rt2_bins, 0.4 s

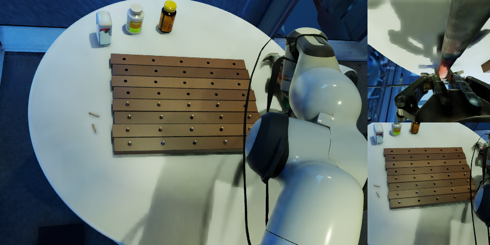R 801 -359 33, 71 6 -71, -6 100 3, 24. Camera 105 192 850, 48 -22 -85, -6 -98 21

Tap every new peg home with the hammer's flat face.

0 128 128 126 128 128 128 255
